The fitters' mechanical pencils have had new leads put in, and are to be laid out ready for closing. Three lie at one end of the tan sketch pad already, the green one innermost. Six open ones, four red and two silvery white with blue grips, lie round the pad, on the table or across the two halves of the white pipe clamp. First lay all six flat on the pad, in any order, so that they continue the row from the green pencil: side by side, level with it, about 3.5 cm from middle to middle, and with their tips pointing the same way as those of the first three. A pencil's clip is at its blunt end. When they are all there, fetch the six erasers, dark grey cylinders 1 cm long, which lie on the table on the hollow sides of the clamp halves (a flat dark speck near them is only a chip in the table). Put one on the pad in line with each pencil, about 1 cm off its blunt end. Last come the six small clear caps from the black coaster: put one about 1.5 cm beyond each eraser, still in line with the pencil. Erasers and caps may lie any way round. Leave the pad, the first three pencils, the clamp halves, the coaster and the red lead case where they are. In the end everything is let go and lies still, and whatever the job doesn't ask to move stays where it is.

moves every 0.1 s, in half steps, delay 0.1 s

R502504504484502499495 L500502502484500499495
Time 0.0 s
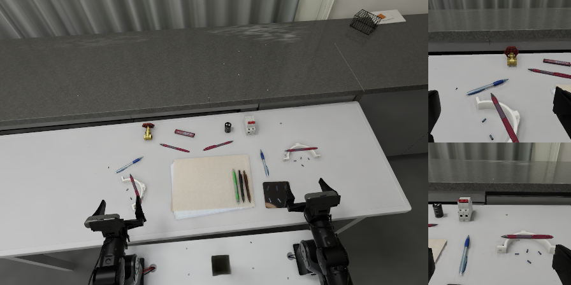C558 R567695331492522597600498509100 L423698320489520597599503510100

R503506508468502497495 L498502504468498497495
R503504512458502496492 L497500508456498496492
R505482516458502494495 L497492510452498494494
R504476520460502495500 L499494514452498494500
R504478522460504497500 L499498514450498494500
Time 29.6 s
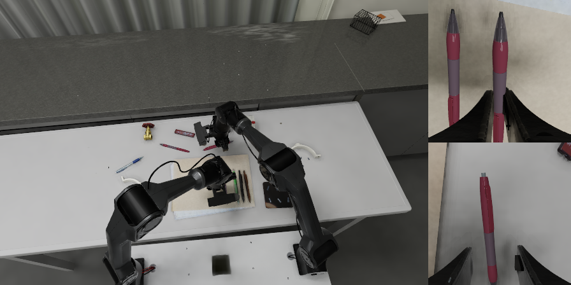C558 R500728389492599514473485595034 L494728341493599512402496482009

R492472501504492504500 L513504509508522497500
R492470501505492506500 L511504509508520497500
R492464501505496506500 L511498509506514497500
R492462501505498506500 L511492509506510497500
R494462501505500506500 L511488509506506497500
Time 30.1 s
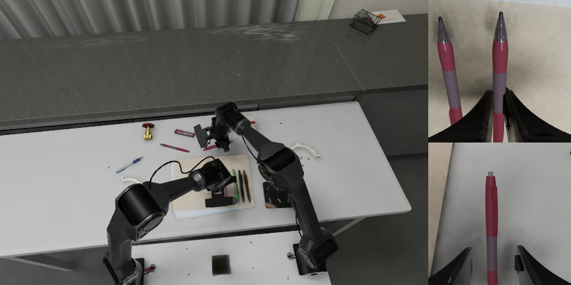C558 R500729389492599513468485594034 L494730341494599512401495491009

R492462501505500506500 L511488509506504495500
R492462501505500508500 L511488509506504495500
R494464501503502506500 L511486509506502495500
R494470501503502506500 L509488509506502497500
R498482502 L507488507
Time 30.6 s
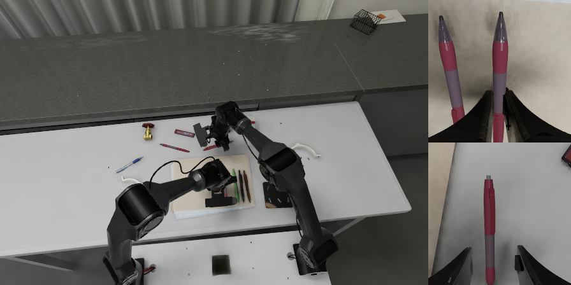C558 R499726389490598514468483593034 L495730342495599514400496492009

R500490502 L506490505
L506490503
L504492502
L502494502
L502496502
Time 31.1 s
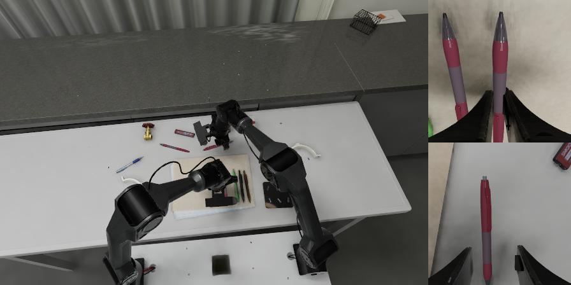C558 R499725390489598515469482593034 L495729342495599515400496493009

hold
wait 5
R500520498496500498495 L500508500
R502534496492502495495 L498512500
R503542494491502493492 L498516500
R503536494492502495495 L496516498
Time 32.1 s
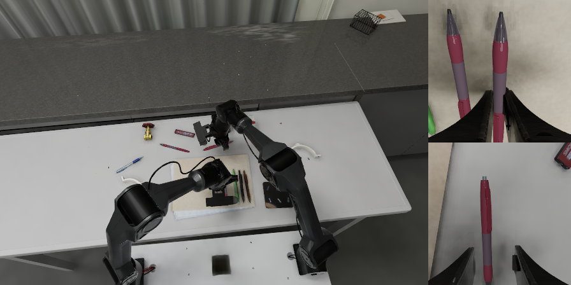C558 R499726389490599514469484594029 L496729343496599516400498493009

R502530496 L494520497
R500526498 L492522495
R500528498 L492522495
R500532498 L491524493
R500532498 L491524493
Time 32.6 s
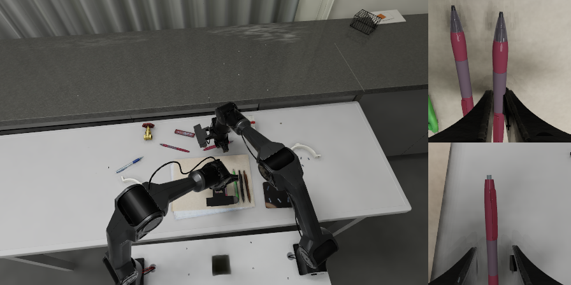C558 R500731389491599511470486594025 L496729343498599517400499493009

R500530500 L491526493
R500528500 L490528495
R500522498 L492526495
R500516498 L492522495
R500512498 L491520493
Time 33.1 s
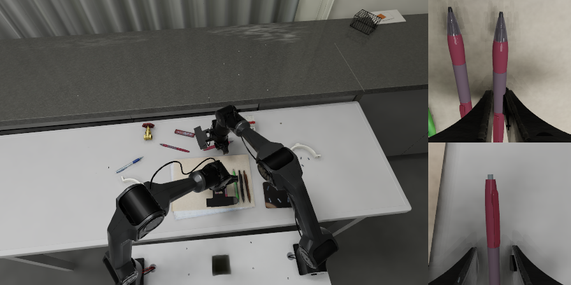C558 R500734389491599511470487595025 L496731343497599517400499493009

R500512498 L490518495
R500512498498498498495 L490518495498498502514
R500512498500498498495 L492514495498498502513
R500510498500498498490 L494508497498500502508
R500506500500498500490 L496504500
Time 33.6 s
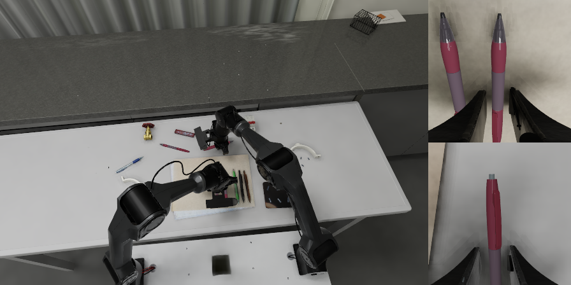C558 R500735389491599511470487595019 L496733342497599516400498492021

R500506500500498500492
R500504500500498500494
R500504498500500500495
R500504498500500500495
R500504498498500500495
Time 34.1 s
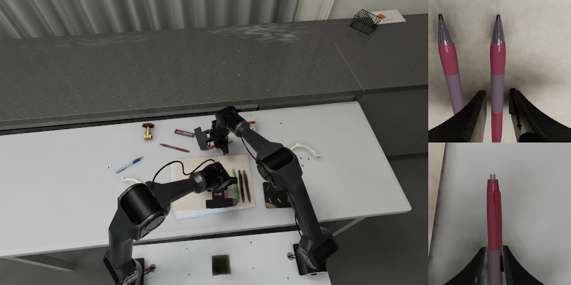C558 R500735389491599511469486594009 L495733342496599516400498493021

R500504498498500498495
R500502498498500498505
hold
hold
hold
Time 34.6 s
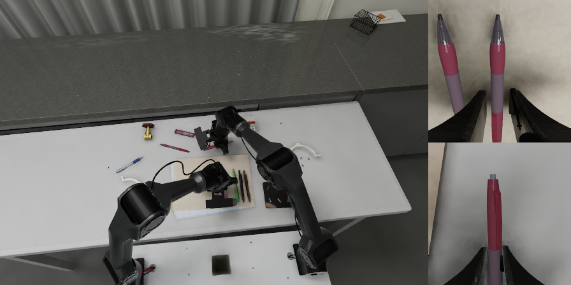C558 R500735389491599511469486594009 L495733342496599516400497493021

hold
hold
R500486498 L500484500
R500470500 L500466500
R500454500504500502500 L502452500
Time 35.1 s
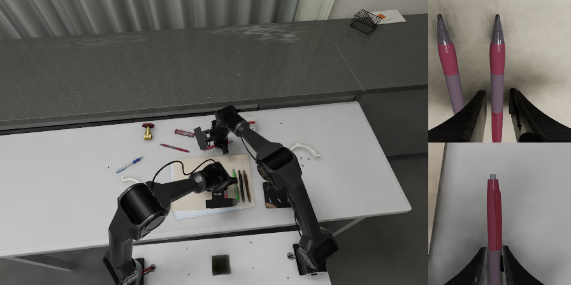C558 R500735389492599510470488595009 L495733342496599515400497494021

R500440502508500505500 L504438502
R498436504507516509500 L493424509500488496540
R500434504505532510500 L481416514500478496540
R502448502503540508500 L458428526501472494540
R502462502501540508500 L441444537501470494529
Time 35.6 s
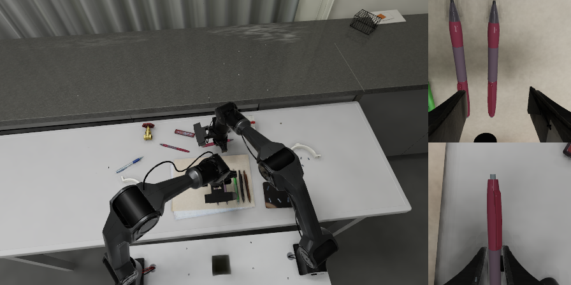C558 R499729389491599512479487597009 L494722344496599515401498488060

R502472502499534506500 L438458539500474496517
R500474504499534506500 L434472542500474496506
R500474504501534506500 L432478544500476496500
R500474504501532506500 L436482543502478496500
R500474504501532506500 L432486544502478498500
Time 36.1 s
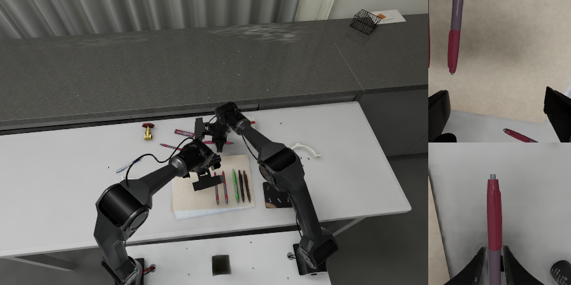C558 R500728388492599510505490599009 L480717353495599514405500470083

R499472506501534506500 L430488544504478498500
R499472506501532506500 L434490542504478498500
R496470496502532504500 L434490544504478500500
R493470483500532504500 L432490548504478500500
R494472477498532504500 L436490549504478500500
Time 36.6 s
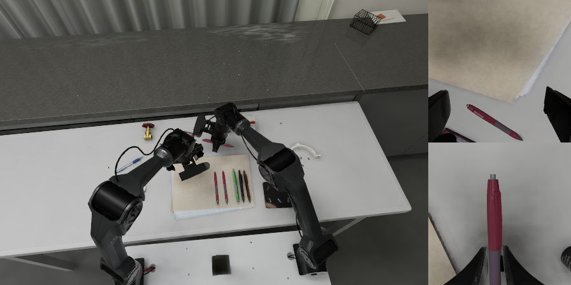C558 R500728387494599509530493595009 L464716362492599514412500453083

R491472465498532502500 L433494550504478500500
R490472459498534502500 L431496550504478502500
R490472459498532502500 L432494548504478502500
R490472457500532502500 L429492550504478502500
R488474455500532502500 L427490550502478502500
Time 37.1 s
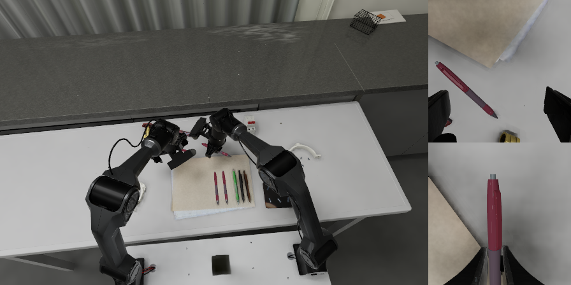C558 R497728377497600504550498586009 L451716372490598515420501440083

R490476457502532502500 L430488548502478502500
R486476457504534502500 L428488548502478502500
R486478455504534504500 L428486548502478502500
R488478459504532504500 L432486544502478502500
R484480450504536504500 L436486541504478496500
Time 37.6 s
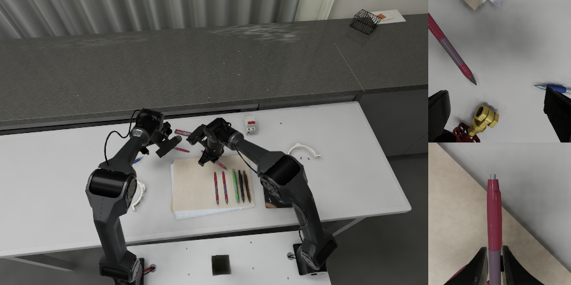C558 R495727367499600502567499574009 L438716380487598513430501429083

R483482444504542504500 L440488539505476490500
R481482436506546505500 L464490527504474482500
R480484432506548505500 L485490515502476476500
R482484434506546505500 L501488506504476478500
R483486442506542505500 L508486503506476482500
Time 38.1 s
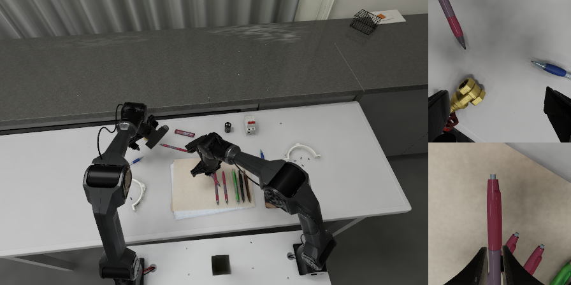C558 R492726352500600502586499550009 L428717386493599512443506418083

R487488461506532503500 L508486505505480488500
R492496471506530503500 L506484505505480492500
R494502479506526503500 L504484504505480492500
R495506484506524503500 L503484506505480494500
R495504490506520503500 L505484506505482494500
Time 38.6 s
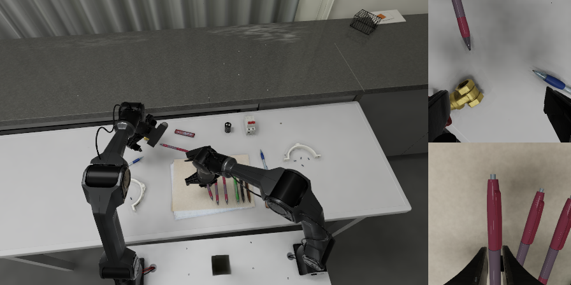C558 R489726341500600502596499526009 L428718385497599511455509411083

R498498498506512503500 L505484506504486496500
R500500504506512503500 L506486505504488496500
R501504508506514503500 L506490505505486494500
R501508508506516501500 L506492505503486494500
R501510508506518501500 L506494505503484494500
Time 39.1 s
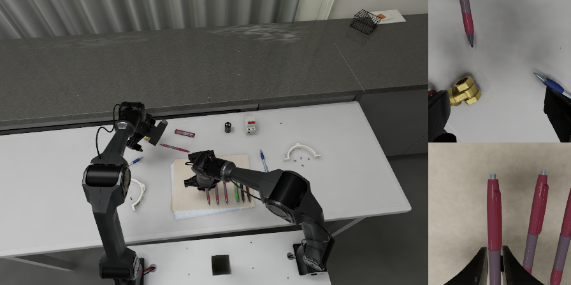C558 R489728339500600502599500516009 L428718386497599511461509408083

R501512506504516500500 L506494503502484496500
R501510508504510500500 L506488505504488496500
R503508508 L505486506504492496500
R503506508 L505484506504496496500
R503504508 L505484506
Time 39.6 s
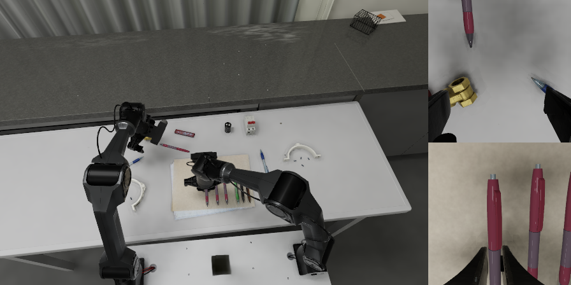C558 R488729339499600503600501506009 L428719385497599510467509406083

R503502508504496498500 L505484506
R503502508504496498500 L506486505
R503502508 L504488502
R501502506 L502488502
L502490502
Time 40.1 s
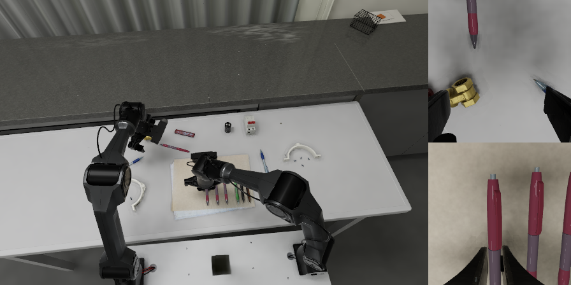C558 R489729340499600505600500507009 L429719386498599511469510406083

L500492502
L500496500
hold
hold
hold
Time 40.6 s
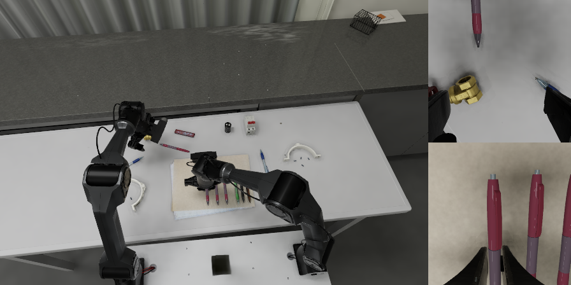C558 R489730340500600505600500508009 L429717386498599512469511406083

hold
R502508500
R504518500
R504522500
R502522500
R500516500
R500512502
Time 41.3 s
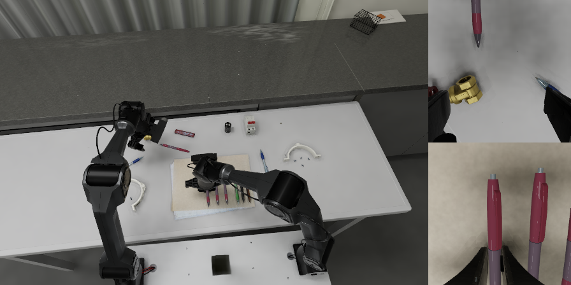C558 R489733340500600505600500508009 L429717386498599512469511406083

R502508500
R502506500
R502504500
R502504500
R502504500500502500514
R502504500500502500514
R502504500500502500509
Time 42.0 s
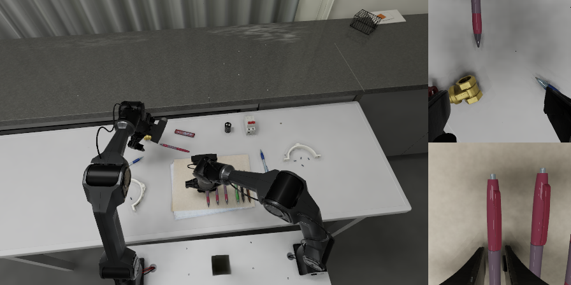C558 R489734340500600505600500508017 L429717386498599512469511406083

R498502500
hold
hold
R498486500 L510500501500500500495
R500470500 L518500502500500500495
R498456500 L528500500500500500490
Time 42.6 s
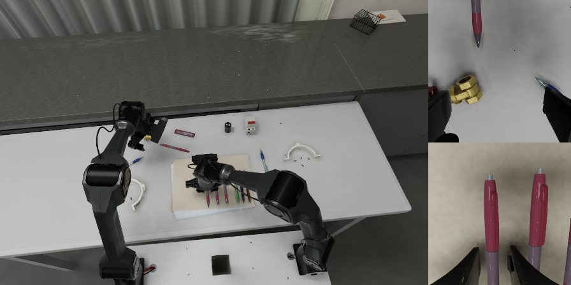C558 R489734340500600505600500508022 L429717386498599512469511406080

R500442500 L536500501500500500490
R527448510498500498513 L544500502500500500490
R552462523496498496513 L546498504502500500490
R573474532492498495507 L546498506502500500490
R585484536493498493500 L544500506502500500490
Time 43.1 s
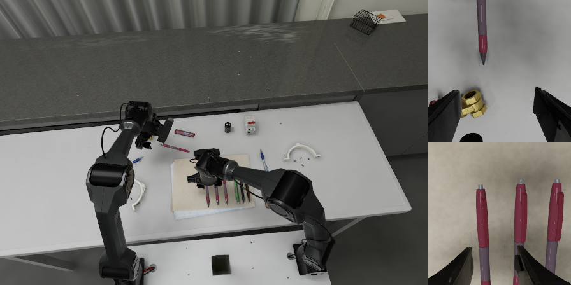C558 R493728343501600505600499507034 L436717386499599512469511406062

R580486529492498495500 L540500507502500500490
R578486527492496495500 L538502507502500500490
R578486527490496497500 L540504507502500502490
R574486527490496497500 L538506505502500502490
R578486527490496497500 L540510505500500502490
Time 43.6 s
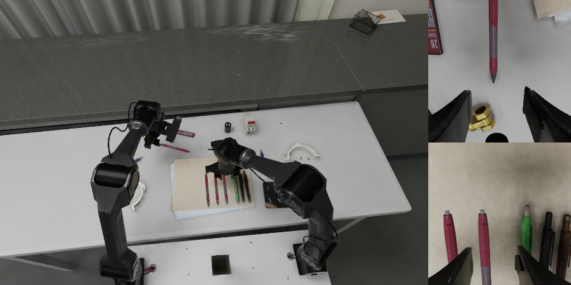C558 R509728351503600500600497508034 L443717386500599514469513406044

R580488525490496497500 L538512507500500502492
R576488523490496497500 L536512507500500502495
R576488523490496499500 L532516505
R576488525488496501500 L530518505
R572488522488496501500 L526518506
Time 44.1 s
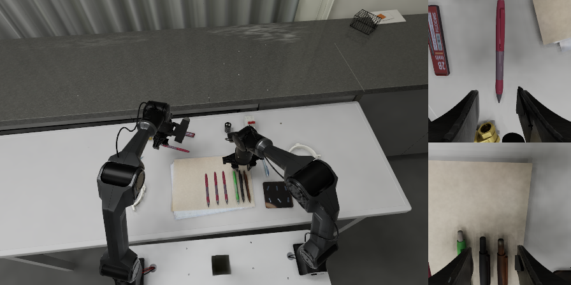C558 R526727359504600496599496509034 L451719386500599513470512405033

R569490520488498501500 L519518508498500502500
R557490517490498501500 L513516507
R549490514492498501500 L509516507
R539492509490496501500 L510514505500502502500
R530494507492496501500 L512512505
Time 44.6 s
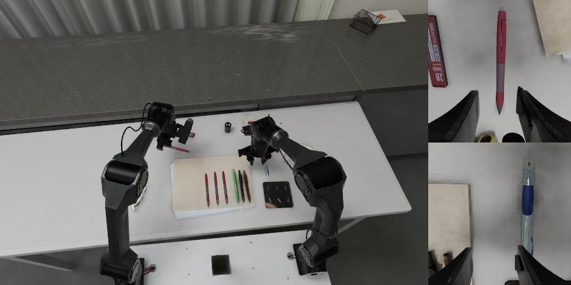C558 R539726364504600492599496510034 L452721386500599511470511405033

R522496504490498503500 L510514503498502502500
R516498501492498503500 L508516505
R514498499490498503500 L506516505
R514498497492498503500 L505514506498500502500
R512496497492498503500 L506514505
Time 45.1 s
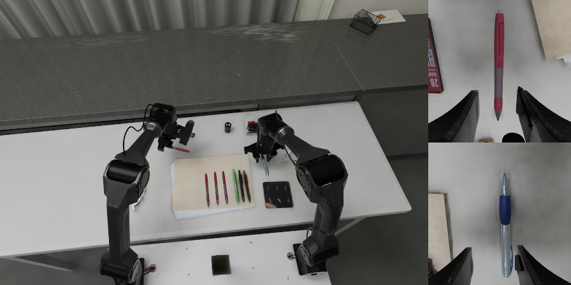C558 R543727366504599490599497511034 L453723386499600510470509405033

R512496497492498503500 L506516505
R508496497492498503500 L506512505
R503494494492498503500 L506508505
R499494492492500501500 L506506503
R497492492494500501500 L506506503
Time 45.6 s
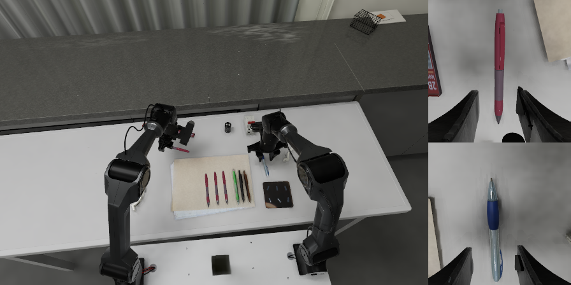C558 R545728368503599489599498511034 L453725386499600509470508405033

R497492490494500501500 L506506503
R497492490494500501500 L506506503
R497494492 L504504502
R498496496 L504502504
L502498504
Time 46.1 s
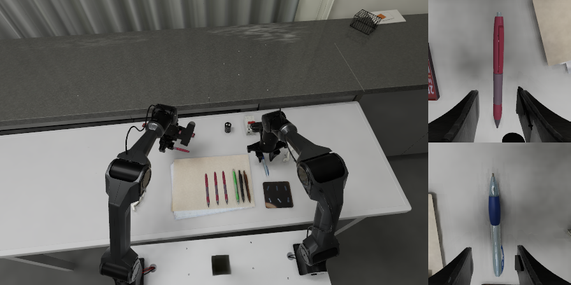C558 R545727367503599486599499511034 L454726386499600508470507405033

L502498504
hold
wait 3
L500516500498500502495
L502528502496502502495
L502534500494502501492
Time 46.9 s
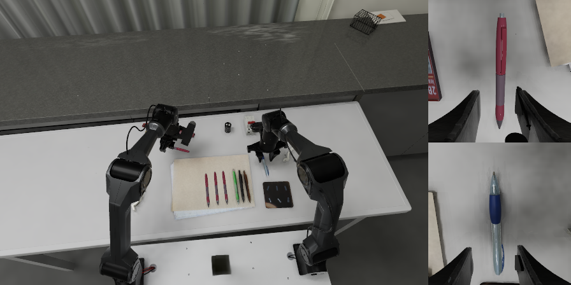C558 R545727367502599486599499511034 L454727387499600508469507405029

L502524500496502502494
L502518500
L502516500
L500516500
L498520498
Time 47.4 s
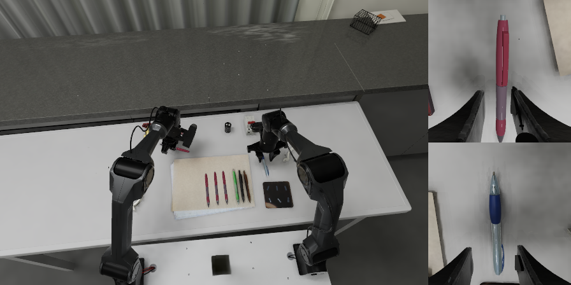C558 R545727367502599486599499511034 L454732387498600507469506405023

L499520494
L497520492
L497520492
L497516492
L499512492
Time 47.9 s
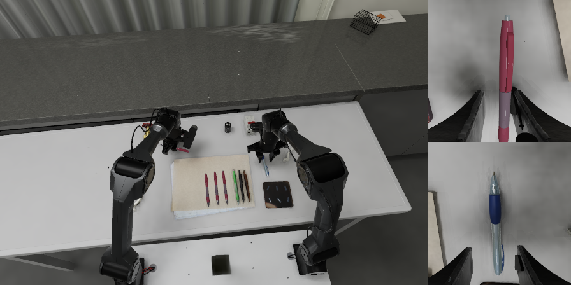C558 R545727367502599486599499511034 L454734388498600508469507405023

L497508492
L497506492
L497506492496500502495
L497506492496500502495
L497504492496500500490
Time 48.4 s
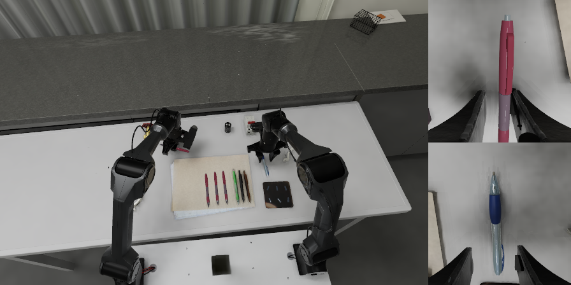C558 R545727367502599486599499511034 L454735388498600507469506405020

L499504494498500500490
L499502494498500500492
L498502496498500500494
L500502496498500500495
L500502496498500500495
